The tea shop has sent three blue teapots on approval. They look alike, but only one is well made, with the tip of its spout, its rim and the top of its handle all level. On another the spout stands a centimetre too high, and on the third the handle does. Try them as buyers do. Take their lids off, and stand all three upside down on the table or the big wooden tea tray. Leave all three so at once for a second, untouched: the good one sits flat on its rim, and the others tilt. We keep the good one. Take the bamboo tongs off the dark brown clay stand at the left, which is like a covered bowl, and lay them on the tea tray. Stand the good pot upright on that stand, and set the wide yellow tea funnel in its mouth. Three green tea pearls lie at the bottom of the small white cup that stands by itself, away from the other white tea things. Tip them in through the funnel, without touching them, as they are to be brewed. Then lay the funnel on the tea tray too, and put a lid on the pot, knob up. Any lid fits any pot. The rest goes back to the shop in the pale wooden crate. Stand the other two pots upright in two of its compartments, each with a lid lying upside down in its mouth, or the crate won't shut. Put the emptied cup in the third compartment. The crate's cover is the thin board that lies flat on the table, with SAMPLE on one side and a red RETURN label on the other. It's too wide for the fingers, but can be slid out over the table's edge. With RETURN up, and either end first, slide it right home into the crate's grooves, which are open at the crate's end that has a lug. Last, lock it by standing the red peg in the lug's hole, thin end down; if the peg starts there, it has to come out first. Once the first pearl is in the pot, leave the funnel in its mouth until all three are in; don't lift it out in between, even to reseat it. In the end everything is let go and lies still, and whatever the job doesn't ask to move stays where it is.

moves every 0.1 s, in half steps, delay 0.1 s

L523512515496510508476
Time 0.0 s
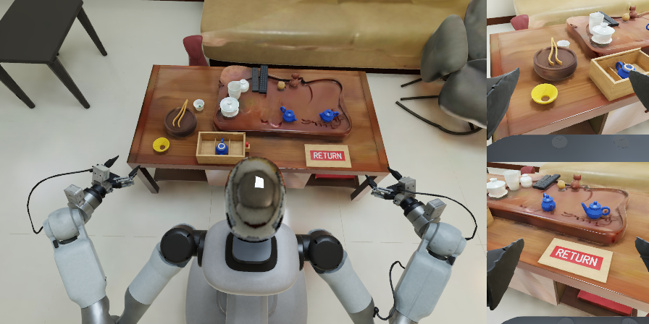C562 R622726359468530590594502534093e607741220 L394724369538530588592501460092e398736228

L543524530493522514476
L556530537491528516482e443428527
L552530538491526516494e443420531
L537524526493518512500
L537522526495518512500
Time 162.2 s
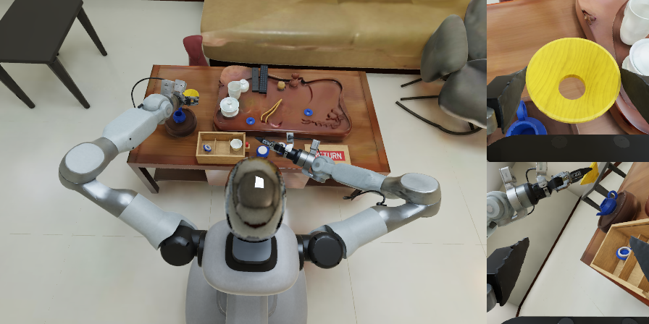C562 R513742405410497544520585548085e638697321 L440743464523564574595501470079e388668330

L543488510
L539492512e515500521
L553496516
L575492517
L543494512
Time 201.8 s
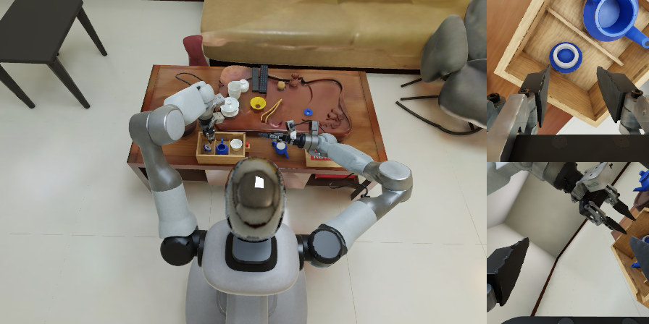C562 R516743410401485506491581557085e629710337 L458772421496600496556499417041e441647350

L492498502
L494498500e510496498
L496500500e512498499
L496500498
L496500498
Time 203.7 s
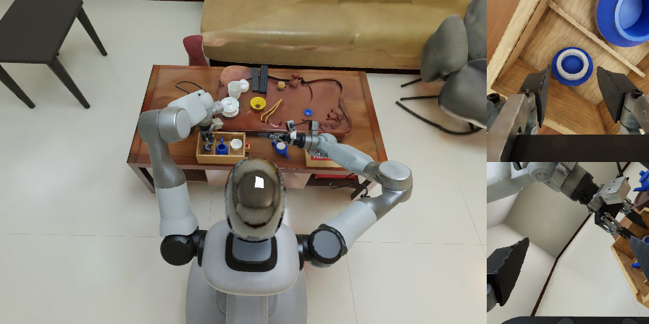C562 R516743410401485506491581557085e629710337 L456784421496600498555501416041e444651354

L500516498
L500514498
L500512500
L500514498
L500514498
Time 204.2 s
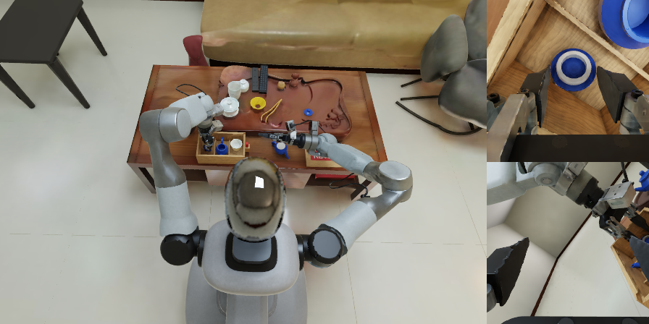C562 R516743410401485506491581557085e629710337 L456787421496600498555501416041e444652355

L500512498
L502508498500500500492
L502504500500500500492
L502502498500500500484
L502502498500500500485
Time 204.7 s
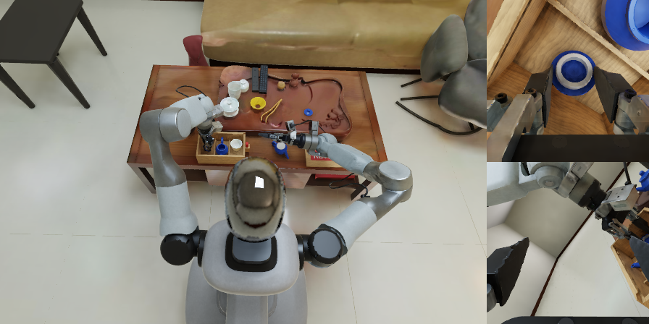C562 R516743410401485506491581557085e629710337 L456789421495600498555501416034e444653356

L502502498500500500489
L502502498500502500492
L502502498498502500492
hold
hold
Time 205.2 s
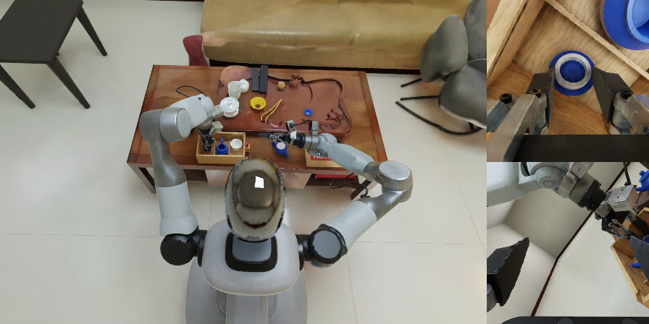C562 R516743410401485506491581557085e629710337 L456789421496600498554501416032e444653356

hold
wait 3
R516512501507500486500 L500492500
R532524502513500469500 L500484500
R544522508514500465500 L500464502
R542520504516500467500 L500446504
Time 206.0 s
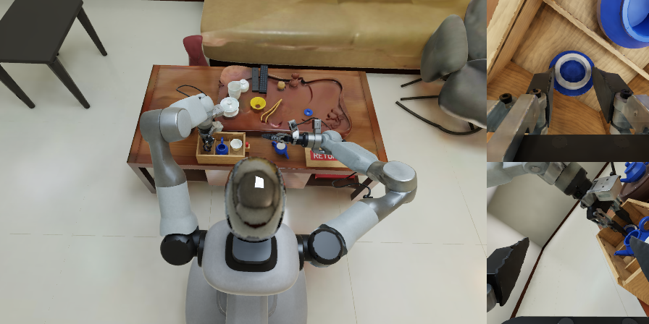C562 R519747410400499505502579562085e631707335 L456787420495600497554500416032e444652355

R538520504515502471500 L498432504
R534514504511502475500 L498424504504498498490
R526512501509500478500 L498426506
R532516502513500473500 L500452496511500483490
R538522502514500467500 L504472490517502471490
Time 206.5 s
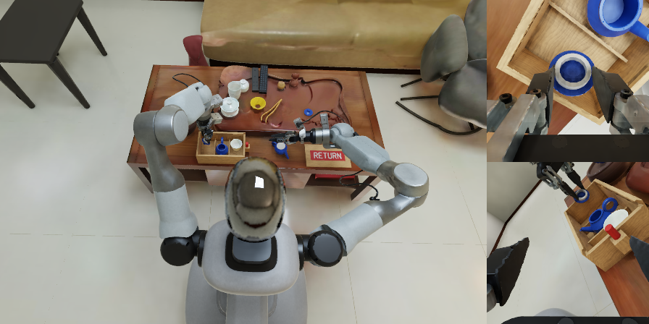C562 R528753411403524506521568570085e634700329 L457771421499600500554500416032e442645347

R540522504514500467500 L505486474516502465490
R538522502514500467500 L511490471518502463490
R538524502514500467500 L509494470516500463490
R536524502514500467500 L513494469516502465490e413508448
R534526502514500465500 L513498471518502465490e414518450
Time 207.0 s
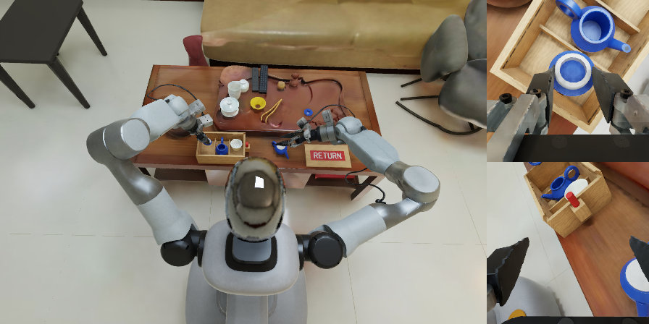C562 R539761412415551512540549578085e636694324 L459768417529594516552498415032e419643334

R534526502516500465500 L513500471518502465490
R532528502516498467500e497466488 L517506475516502465490
R530530503514498467500e494462492 L521506483516502465490
R516518501507498480500 L512504489509500480490
R508516500507500484500 L502504492502500494490e478516491
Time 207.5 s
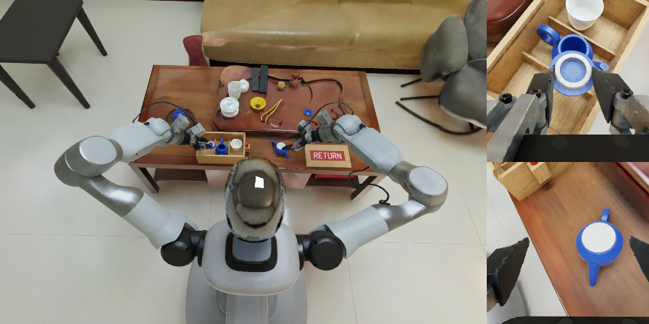C562 R548769413433572520551524583085e636688321 L462768412556578529550497413032e399651325

R514526503509500480500 L502496500e490506494
R510522500509498480500e490472502 L502496502
R506512500505498488500e488468505 L502496502
R500508500504498492500 L502496502
R504514502504500490500 L502496502
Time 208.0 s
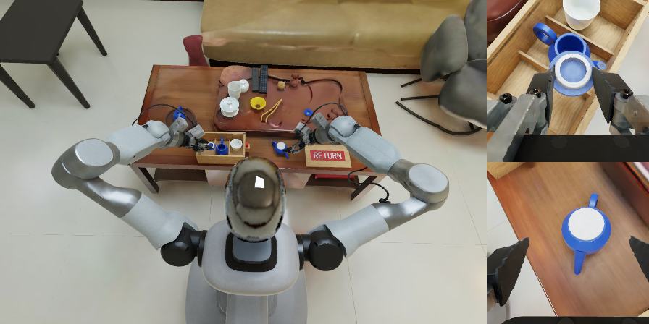C562 R551774414444579524553512584085e634683321 L463769412557577529549496413032e397652324

R500514500503500488500
R500510500504500490500e484472509
R498508500504498492500e482468509
R502508502504498492500
R500510502504500494500
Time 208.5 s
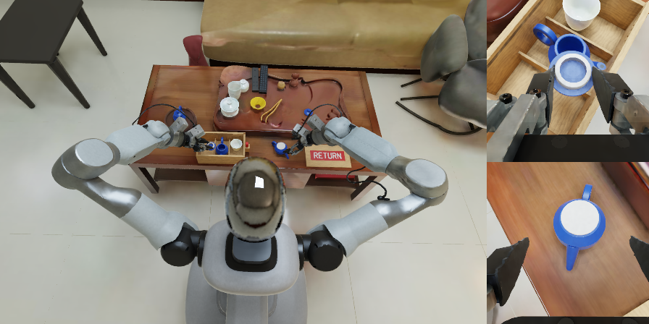C562 R552777415451583527554504584085e631679323 L463769412557577529549496413032e397652324

R500508502504500494500
R498506498e488480507
Re488480505
hold
hold
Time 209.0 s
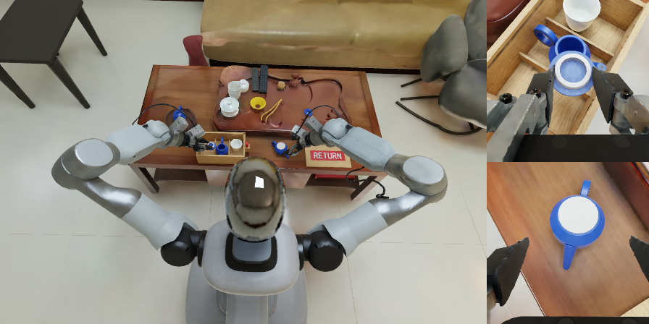C562 R552778415454584528554501584085e630676324 L463768412557577529549497413032e397652324

hold
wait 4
L516502509
L535504518
L547512524
L543518524
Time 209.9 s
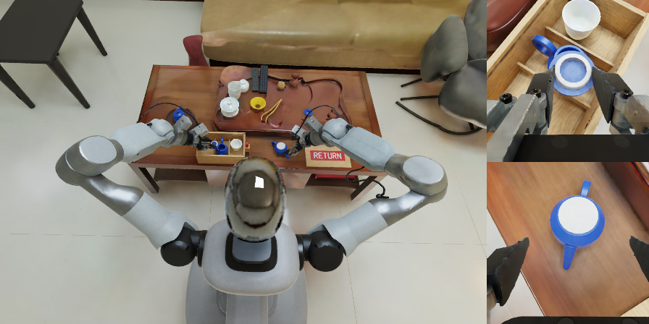C562 R552778415454584528554501584085e630676324 L468769414557577530550497413032e399653327

L531516517
L515520511
L506526508e493520518
L504528504e491522514
L502522502
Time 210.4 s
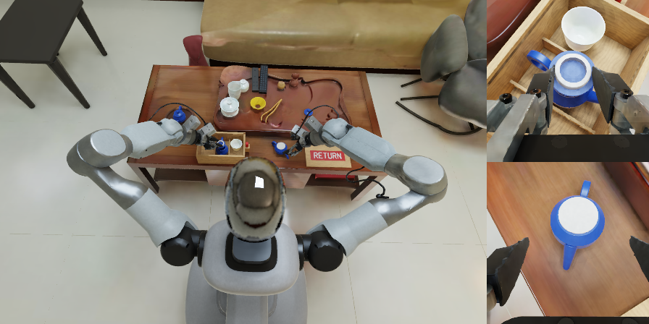C562 R552778415454584528554501584085e630676324 L474774417557577529549497413032e401655334

L502516502
L500512504
L500510502
L498510502
L500512502
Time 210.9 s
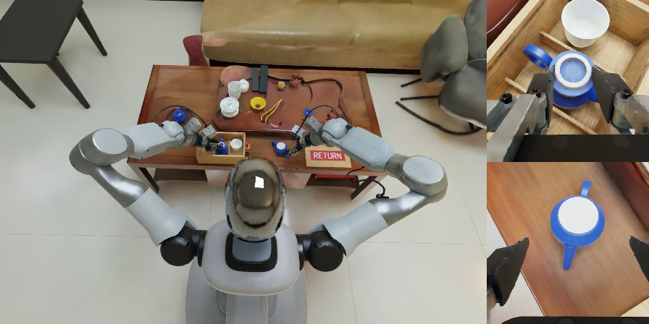C562 R552778415454584528554501584085e630676324 L474778417557577529550496413032e401658337

L500512502
L500510502
L498504502500500500514
L498502502500500500508
L500500502500500500506
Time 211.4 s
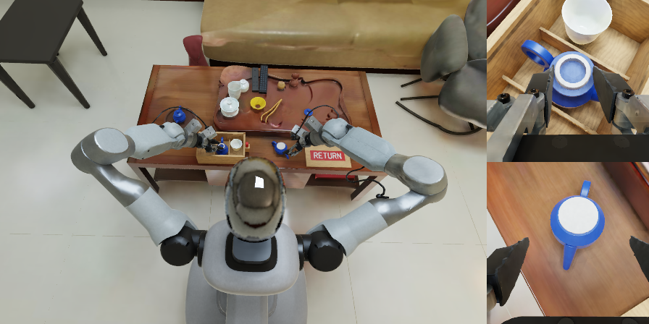C562 R552778415454584528554501584085e629676324 L474780418557577529550496413037e401658337

hold
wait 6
R490516506 L490484494
R483532513500498502500 L484470491
R488530509 L486476493
R494524508 L488484491
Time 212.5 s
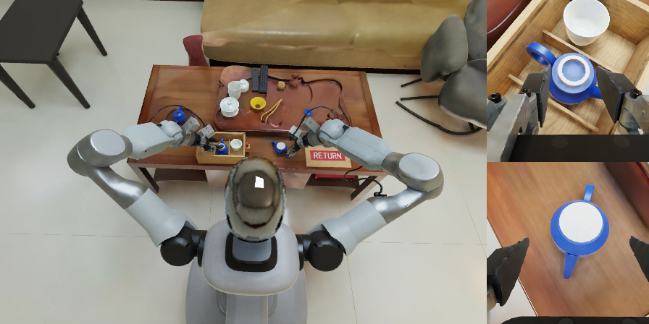C562 R549782416453584528553501585085e628676327 L472776417557577529550496413040e400657335

R490520510 L485484489
R488522509e483496523 L486480493
R492520508e485494521 L490484492
R498514504 L494492494
R500512504 L496500496e490506492
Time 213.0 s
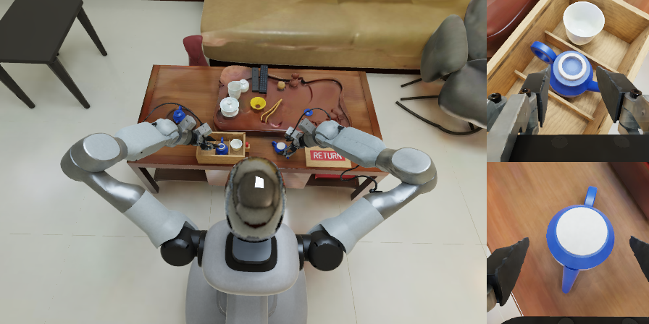C562 R547786418453583528553501585085e625677332 L470771416557577529550496413040e398655330

R498512504 L498502496e492506496
R498512504
R496510504
R496508504
R496508504
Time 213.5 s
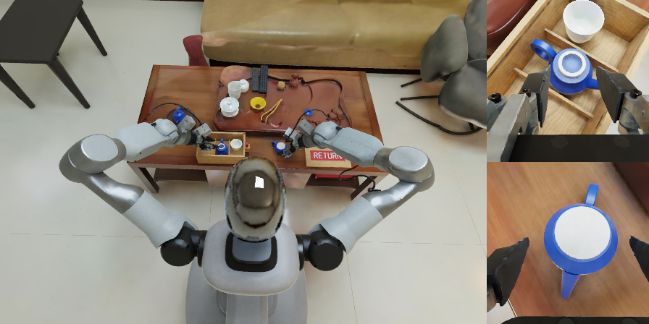C562 R546788419453584528553501585085e624677333 L469771415557577529550496413040e397655330

R498508504
R500504504500500502465
R502502502500500502465
R502502502500502500473
R502502500498502500489
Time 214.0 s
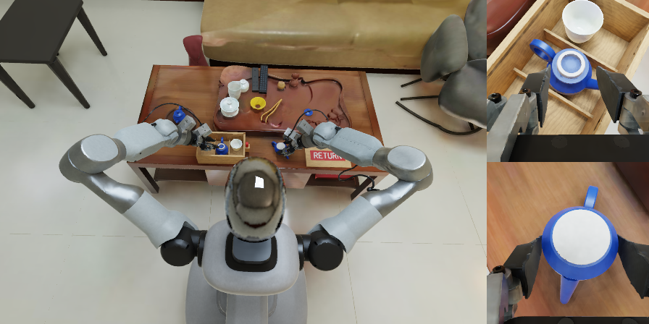C562 R545789419452583528553501585062e624678334 L469771415557577529550496413040e397655330

R502502498498500500489
R502502500500500500489
R502502502
hold
hold
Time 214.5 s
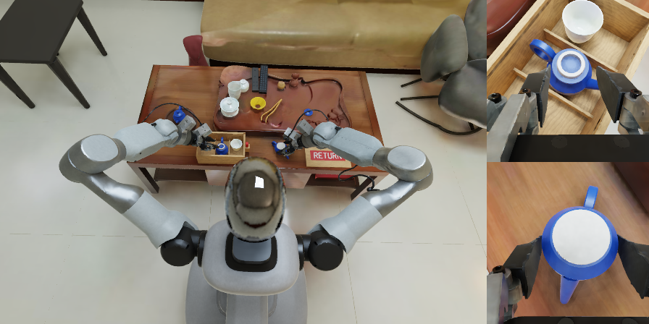C562 R545789419452583528553502585062e624678334 L469771415557577529550496413040e397656329

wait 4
R500478498498500502490 L502492500514506499495
R500452498496502504490 L504484500528510499495
R490440504495508516490 L504484492532512499500
R480444503489512527490 L505486488530512501500
R478456501487516531490 L506484490530512501500
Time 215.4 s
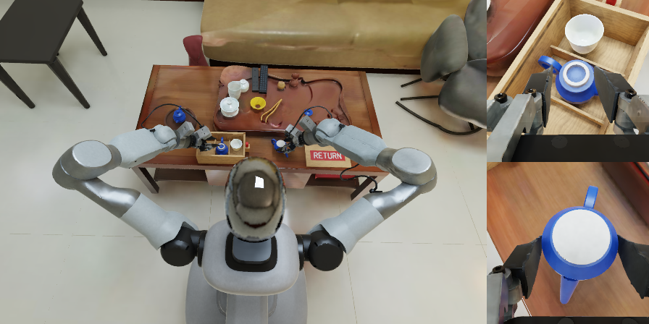C562 R543781418447580526555510583062e626677331 L470768416559570540543515411036e393657325

R476458503487516531490 L506484492530512499500e469520471
R472462499485514531490 L504484492530512499500e467526472
R470462501485516531490 L506484492532512499500
R470466501487516531490 L506482492532512500500
R468468498487514531490 L504486490530512501500
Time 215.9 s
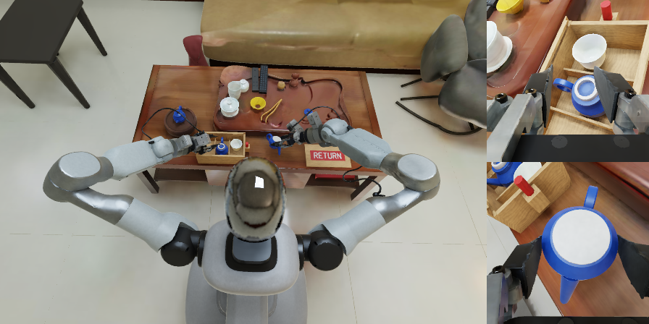C562 R535771418429566526560536571062e630682328 L472762415565556552532542415036e386661318

R464468496485514531490e506512496 L506484494530512499500
R462468496485514531490e506512498 L504486494530512499500
R462470494487514531490 L504486494530512499500e469540485
R464472494485514531490 L504488494530512499500e469544485
R462470492485514531490 L506486496530512499500
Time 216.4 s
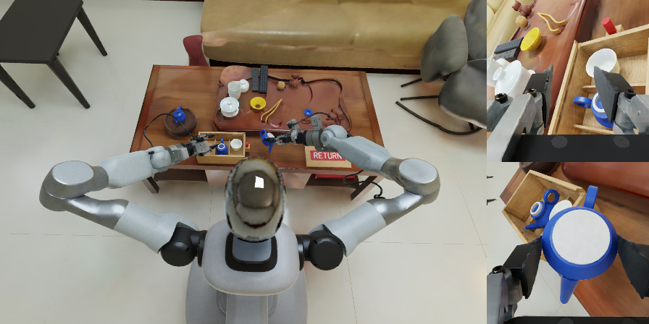C562 R526763417417548529555561557062e632686327 L474757413572539558522566428036e381668315

R460470494487514531490 L506484500530512501500
R460472492485514531490 L506482502532510500500
R460472492485514531490 L506482502532510499500e474556491
R460472492487514531490 L506486500530512499500e476558493
R458474492485512531490 L504484504532512499500
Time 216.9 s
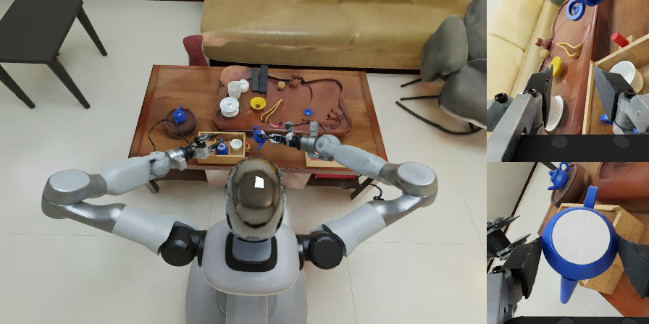C562 R516755416411527536542581541062e634692327 L477751412579522558514585449036e375679314

R458474492485512531490 L506484506532512500500
R458472492487514531490 L506488506532510500500
R457474488487512529490 L508490508528510501500
R463480488489508525490e500536508 L506496508522508501500
R470482491491506520490e502538506 L504496508520506499500e501518518
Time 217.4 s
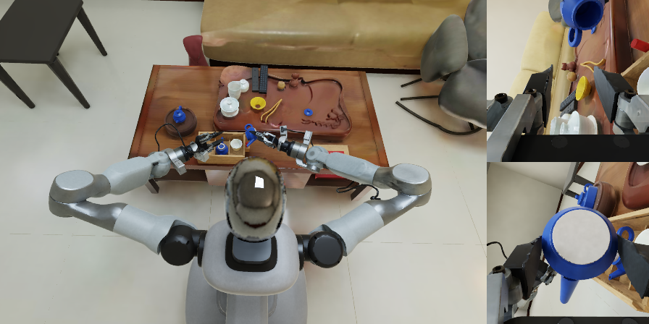C562 R507749415411509545523594527062e633697329 L480747412585506552510596473036e374686317

R486488497495504512490 L500502504510502500500e498516508
R488488499496504510490 L498502506508502502500
R488486501496506510490 L502498506510504502500
R484490495496504510490 L500502506510502502500
R486490495496502510490e504530498 L500504504508502500500
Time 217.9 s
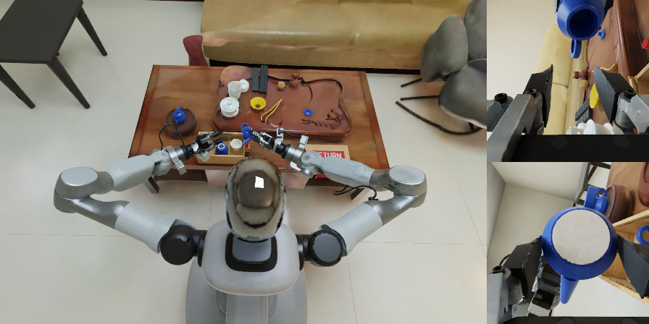C562 R503747415413501550514597521062e633703330 L481746412587500549509598484036e374689321

R488492499496502508490e506534496 L500502504506502500500
R492490500496502508490 L500502506506502502500
R492488498498502508490 L500502506506502502500
R490490498498502506490 L500502506506502502500
R492494498e502518498 L498504504
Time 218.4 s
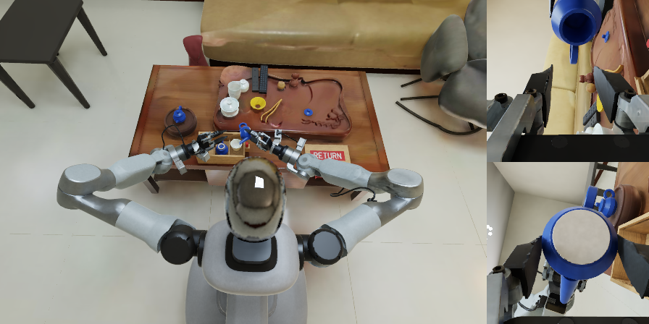C562 R501745414414497552508598518062e634708330 L482745413588497546509599490036e375689324

R494494498e504516496 L496504504
R500496500 L496504502
R500496500 L498504502
L498504502
L498504502
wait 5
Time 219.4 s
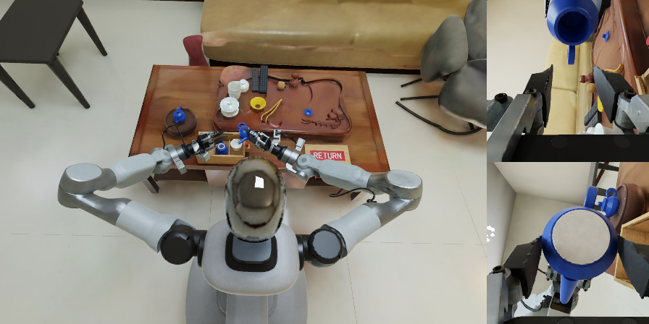C562 R500744414414497552507598518062e634710330 L482746413589497546509599491036e376689325

L525500515502496498500
L551500528502494498500
L547500514
L539500510
L537500518
L537496518
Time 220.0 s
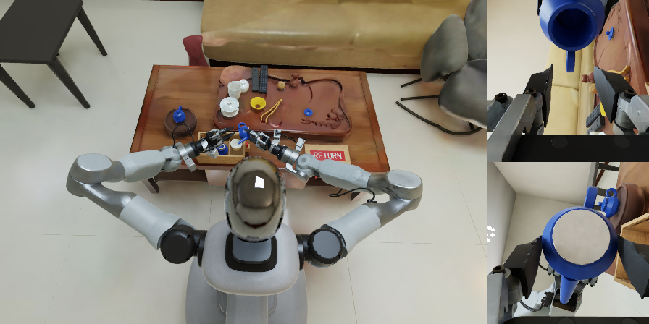C562 R500744414414497552507598518062e634710330 L491746418587496549510599492036e381688334

L529498515
L514500509
L512500507e502508508
L512500509e504508508
L514498509
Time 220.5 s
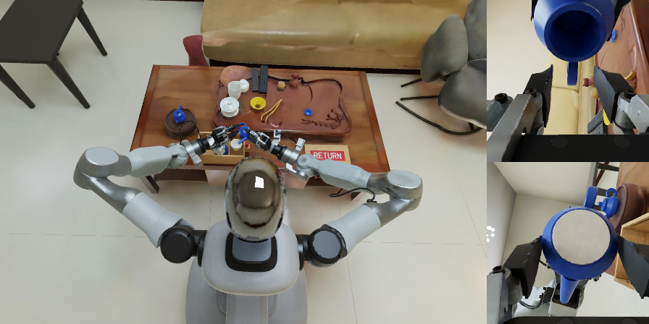C562 R500744414414497552507598518062e634710330 L497746421587495549510599492036e384688339

L512500507
L508500506
L508500506
L508500506
L510502506
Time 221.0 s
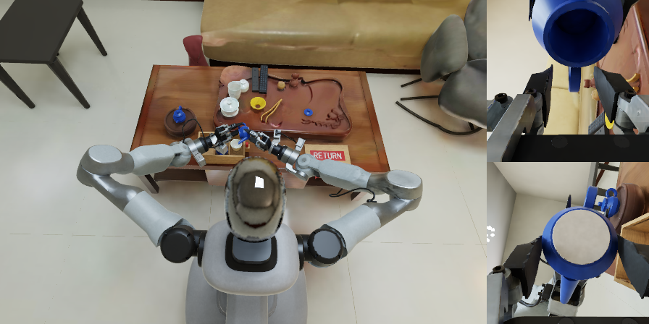C562 R500744414414497552507598518062e634710330 L500745423587495549510599492036e386688341

L506502504
L502500502500500500464
L498500500500500500464
L498500500500500500474
L500500500500500500492
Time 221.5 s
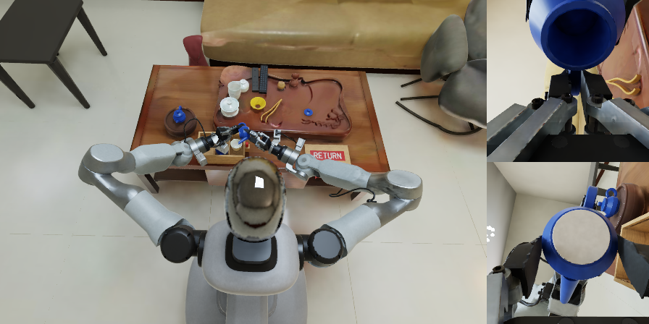C562 R500744414414497552507598518062e634710330 L501745423587495549510599492009e387688342

L500500500500500500491
L500500500500500500491
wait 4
R500500500500500500524
R500500500500500500524
R500500500500500500520
R500502500500500500507
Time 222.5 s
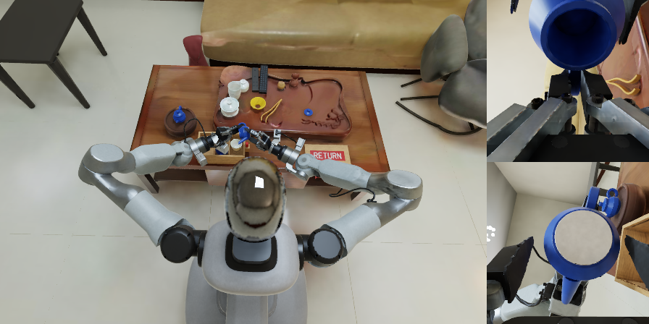C562 R500744414414496551507598518081e634710330 L501745423587495549510599492009e387688342

hold
hold
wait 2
R523504483
R549506468
R565508467500500496500
